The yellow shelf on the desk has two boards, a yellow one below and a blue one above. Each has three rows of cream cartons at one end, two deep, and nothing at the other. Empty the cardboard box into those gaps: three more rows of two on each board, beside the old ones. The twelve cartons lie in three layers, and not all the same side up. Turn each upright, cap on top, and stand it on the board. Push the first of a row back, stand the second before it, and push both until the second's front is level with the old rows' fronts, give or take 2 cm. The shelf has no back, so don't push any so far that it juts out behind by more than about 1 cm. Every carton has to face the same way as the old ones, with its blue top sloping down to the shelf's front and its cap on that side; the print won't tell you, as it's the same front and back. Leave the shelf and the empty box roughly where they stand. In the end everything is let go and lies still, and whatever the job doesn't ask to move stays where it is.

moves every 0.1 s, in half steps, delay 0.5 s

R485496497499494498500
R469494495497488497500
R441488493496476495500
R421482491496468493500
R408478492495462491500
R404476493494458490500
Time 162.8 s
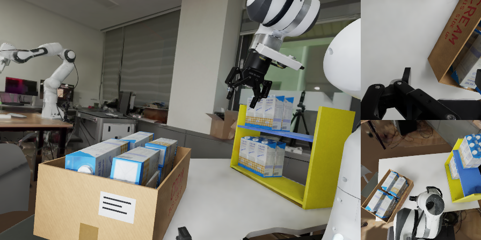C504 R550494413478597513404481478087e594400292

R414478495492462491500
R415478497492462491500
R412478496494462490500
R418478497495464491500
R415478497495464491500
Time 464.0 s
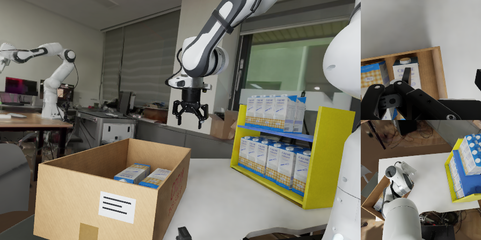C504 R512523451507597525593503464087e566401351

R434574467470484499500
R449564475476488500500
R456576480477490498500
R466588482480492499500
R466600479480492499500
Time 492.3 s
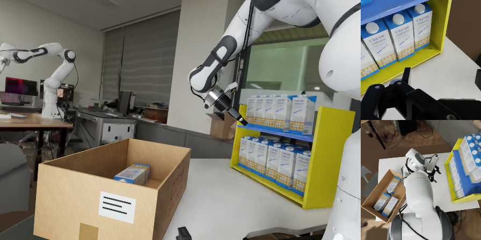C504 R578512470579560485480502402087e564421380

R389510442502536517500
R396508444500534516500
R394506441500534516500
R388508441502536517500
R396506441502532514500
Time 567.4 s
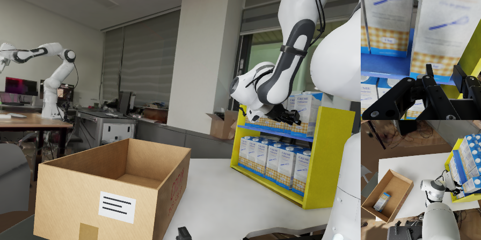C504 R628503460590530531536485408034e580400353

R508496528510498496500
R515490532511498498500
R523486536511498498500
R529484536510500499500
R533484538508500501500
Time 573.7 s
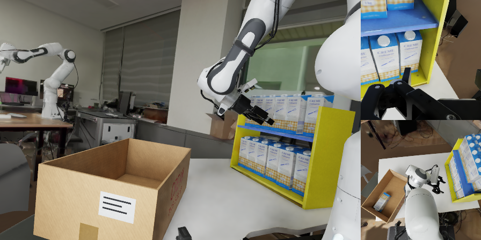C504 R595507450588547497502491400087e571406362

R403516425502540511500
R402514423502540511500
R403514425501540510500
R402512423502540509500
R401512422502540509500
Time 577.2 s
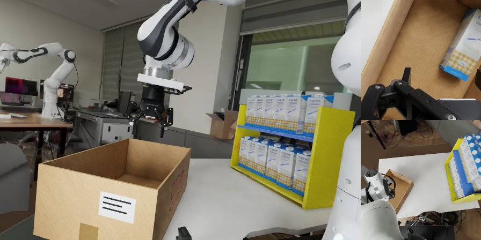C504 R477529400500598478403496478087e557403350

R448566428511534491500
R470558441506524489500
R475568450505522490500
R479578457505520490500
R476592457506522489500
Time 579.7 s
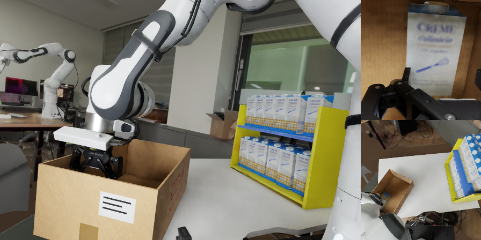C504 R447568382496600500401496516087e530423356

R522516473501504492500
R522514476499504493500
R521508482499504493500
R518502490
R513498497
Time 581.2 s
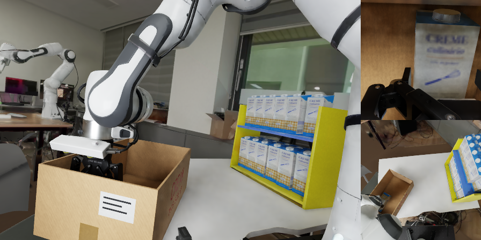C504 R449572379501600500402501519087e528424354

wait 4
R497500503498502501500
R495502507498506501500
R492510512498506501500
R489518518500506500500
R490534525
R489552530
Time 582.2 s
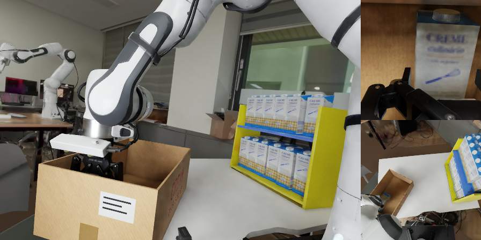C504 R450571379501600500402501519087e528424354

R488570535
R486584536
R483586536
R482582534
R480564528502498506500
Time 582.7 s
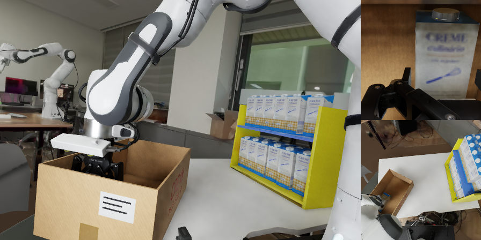C504 R450572380501600499402501521087e528424354

R477544522502496506500
R477530520504496505460
R479522518504496505460
R480520517504496505460
R486524515503496503460
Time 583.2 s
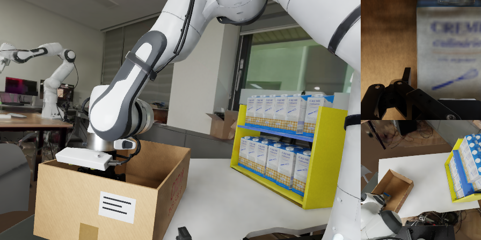C504 R452582383502600498403503524087e525430357

R486524515503496503460
R486524515503496503460
R486526515503496503460
R486526515503496503460
R486526515
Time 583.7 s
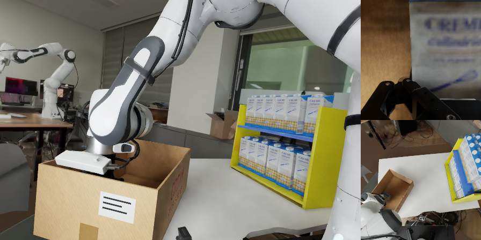C504 R451583384501600499403502524072e524432358

R488526513
R488526513
R488526513
R494494511
R501462507
R501428507
R500394506
R500362506
R501338504
R504328502
R507328499
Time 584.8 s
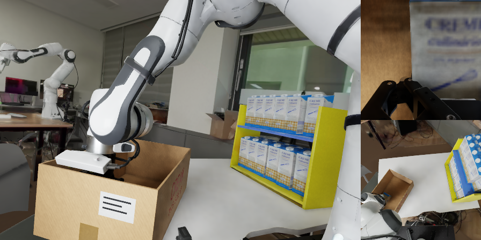C504 R451583384501600499403502524069e524431358

R510332499
R510338499
R517342504500496503490
R522344507497494503490
R545350519491484505490
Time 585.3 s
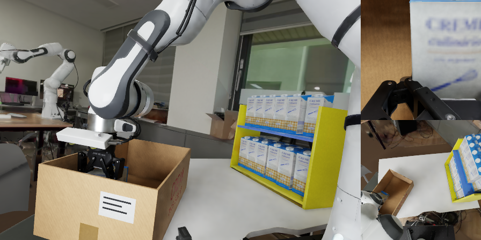C504 R449566385501600499403501524069e530422353

R565358529487478506490
R582384537484472506490
R593408541481468506490
R590428536481468506490
R585438535481468506490
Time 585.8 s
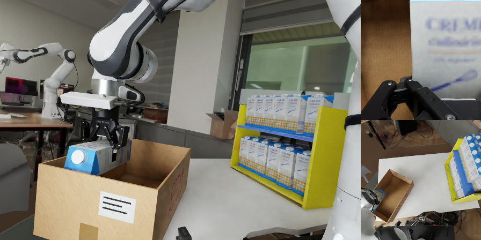C504 R451543385501600498402502522069e540411347

R581442533481468506490
R574442531481470506490
R577440534481470503490
R580438537481468503490
R577436540481470503490
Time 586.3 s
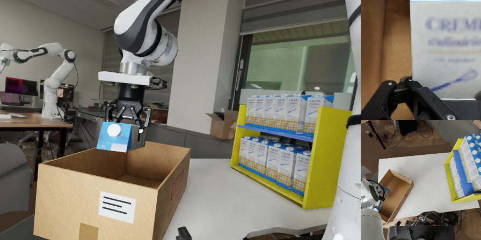C504 R466530391502599485400502505069e551404345

R575434544480470501490
R575434547480470501490
R569436546482470500490
R572440549482470497490
R576442554482468494490
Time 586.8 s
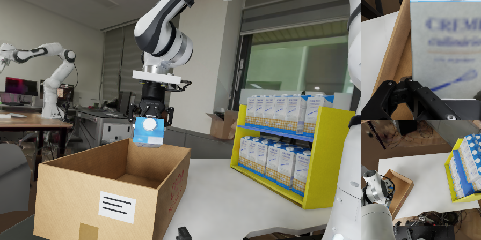C504 R482528396507596471401502485069e556402347

R574448555483470493490
R578452560482468492490
R582454561481468490490
R579454561482468489490
R581454563482468489490
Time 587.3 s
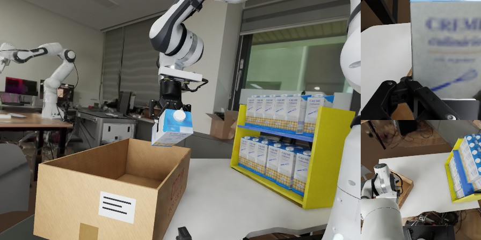C504 R497522401514591460406500467068e559402350

R583452563483468486490
R582452561484470485490
R585450561484468485490
R588450562483468483490
R585450559486470483490
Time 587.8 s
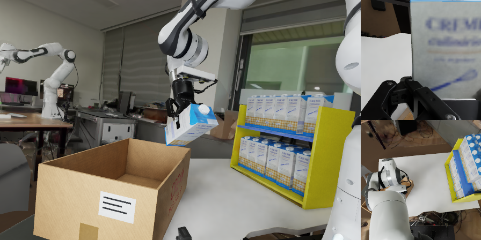C504 R513518407526584453414499450068e559404354

R588450559484470482490
R592448561486468481490
R588448559486470481490
R591448559487468479490
R594446559486468478490
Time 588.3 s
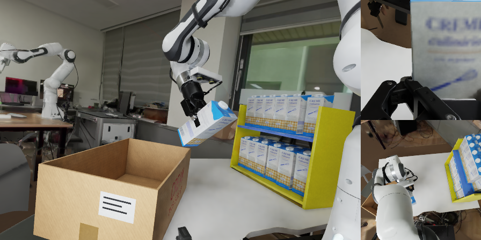C504 R528515414542576450425498434068e558408360

R589446558489470478490
R592444558489470475490
R595442558489470475490
R592442555490470477490
R595442555492470475490
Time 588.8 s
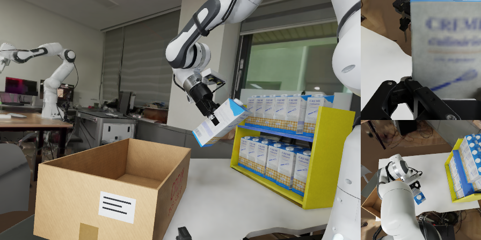C504 R543512421558567454439498421068e558410363

R598442552492468472490
R597442548492468472490
R599442547495468473490
R600442548495466473490
R596442549498466476490
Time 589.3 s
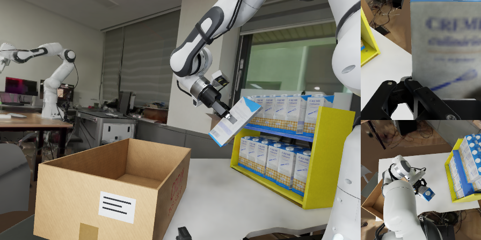C504 R559508429573556462455497411068e558411365

R600440551498464476490
R601438550500464476490
R597436548502464477490
R597434548502464477490
R597432548502462475490
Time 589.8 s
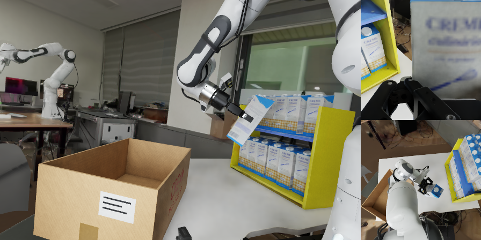C504 R574505436587542473472497404068e558411365

R593432546503464476490
R593432546503464476490
R594430548503462476490
R589430548503464476490
R589430548506462476490
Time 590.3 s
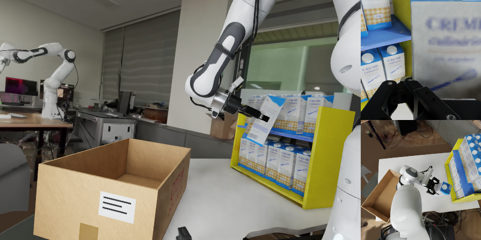C504 R591502443595529490490497401068e561409364

R585430546509464477490
R578432544510466478490
R559436534510472484490
R546440532509476487490
R537440531511478488490
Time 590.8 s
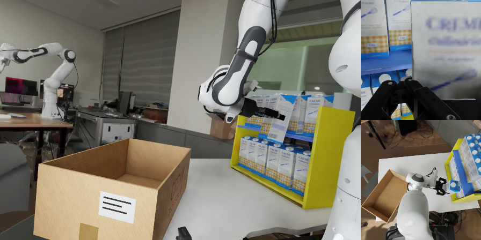C504 R607498450598515509509496400068e565406361

R533440532511478488490
R532440531512480490490
R529442528512484490490
R524442524512486492490
R521444524512486492490
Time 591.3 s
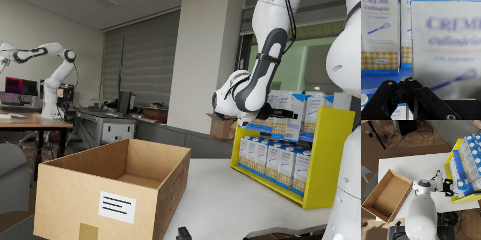C504 R620495455597505524524495403068e569404359

R519444526510486494490
R519442526509486492490
R518444524510488494490
R513444521509490495490
R509446519510492496490
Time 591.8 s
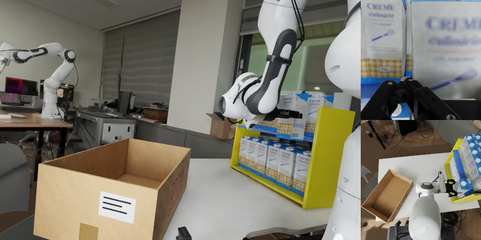C504 R625494458595500531531495405068e571404359

R504446517510492496490
R503446519510492496490
R503446519510492496490
R504446517507492496490
R503452513507494496490
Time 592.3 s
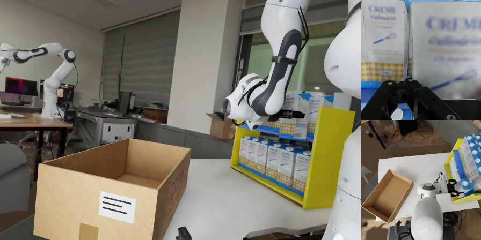C504 R627494459594498534534495406068e572404358

R505466506
R501484502
hold
R497504500
R497506503
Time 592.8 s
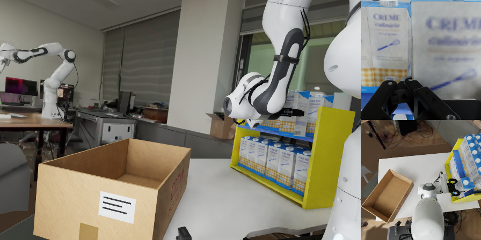C504 R627490461593496536536497407068e572403357

R497504505
R497502505
R497502505
R515502514
R532502522
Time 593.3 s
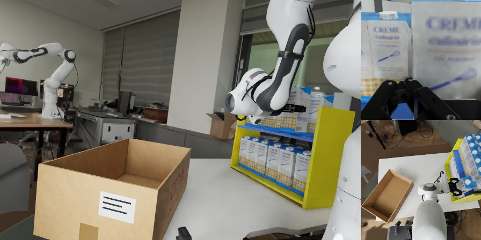C504 R628487460593495537537499407068e574401355

R559502534
R582504546500502497490
R586506547
R582508546
R568516542
R557520538
R537518531
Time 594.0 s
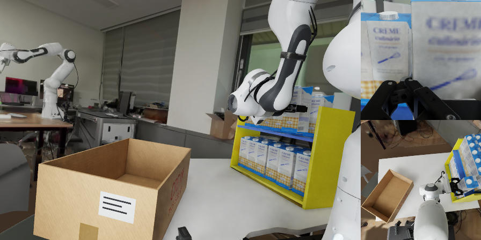C504 R632486462592494538538498408068e574402355

R524526524
R514532519
R510530518
R510532515
R509530513
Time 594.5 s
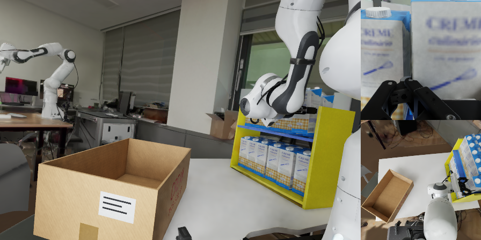C504 R645487467592493537537497407068e577404360

R509530513
R508532512
R508536509
R505538506
R503540503503500503519
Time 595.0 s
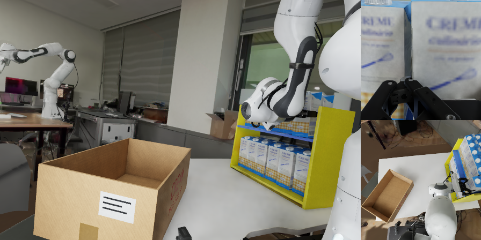C504 R646490469592493537537496407068e577406363

R500542497503500503519
R500542497503500503519
R499546498501500504513
R499550498
R499552496501500507500
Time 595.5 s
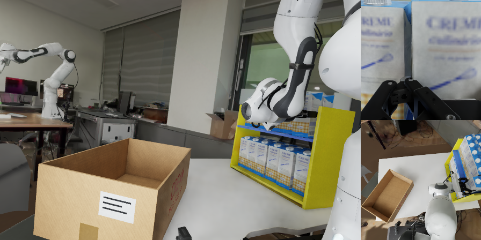C504 R647490469593493537537497407068e577406364

R499552496501500507500
R499554496501500507500
R499550496500502506500
R499540496
R499524498
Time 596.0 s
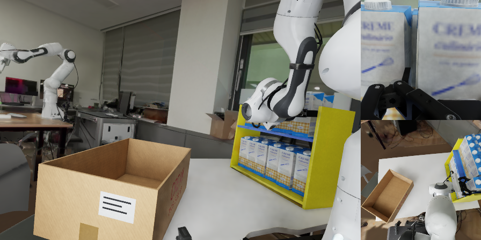C504 R647489469592491537537497407087e577406364

R500510500
hold
hold
hold
hold
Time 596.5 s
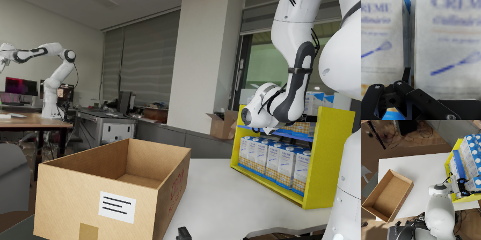C504 R647495468592492538538498407087e576408367

hold
hold
hold
R482504492
R463510485
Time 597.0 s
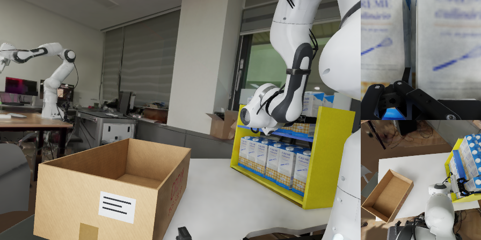C504 R647495469593493537537499407087e575409367

R437514473
R418514463
R429506464
R437502464497498503500
R448498468495500512500
R464494470491500521500
R473492475489500528500
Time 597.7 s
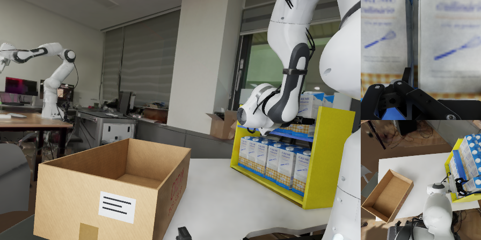C504 R642498468593495537537499407087e574408367

R482494479489500530500
R486496478489500530500
R496510480491498523460
R504524480493498517460
R514532485494500508460
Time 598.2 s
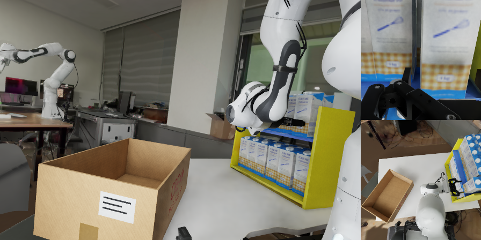C504 R631501464593503537537499407087e572407364

R521534490495500504465
R527526498496500501475
R534522505497500500485
R539516511
R540510518
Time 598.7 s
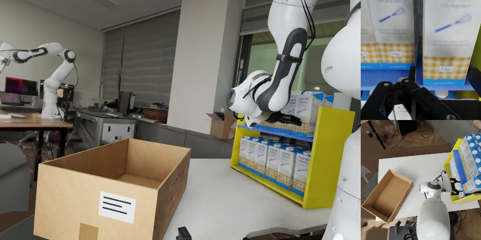C504 R628503464591519537537501407070e575403358

R541506523
R542504524
R544504526
R545504527
R554504532
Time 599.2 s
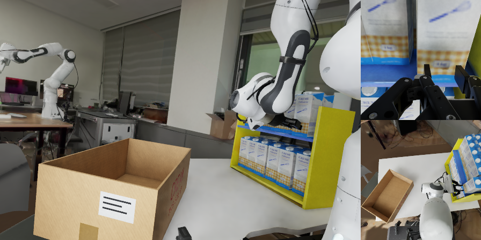C504 R632506463591522535536500407039e576403359

R564506534
R568506536
R566506533
R566506530
R559506526498500494500
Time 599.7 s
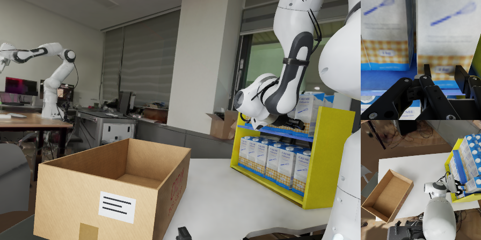C504 R636506465591523535536501407039e577404360

R558506524498500494500
R557506523498500494500
R558506521498500494500
R561506521498500494500
R561506521498500494500
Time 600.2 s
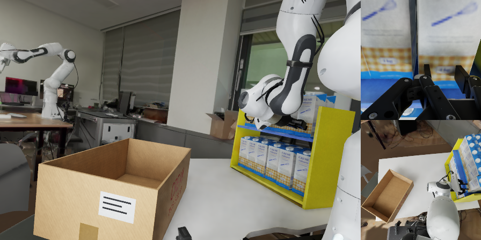C504 R641506469590523536537501407039e578405362

R558506518498500494500
R553506515498500494500
R549508513498500494500
R545508512498498494500
R543506510498498494500
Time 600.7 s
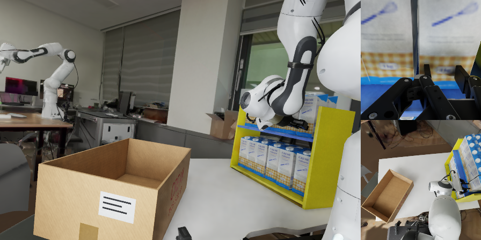C504 R644506471590523536537502407039e578406364

R543506510498498494500
R540506510498500494500
R540506510498500494500
R540506510498500494500
R523502502498500494500
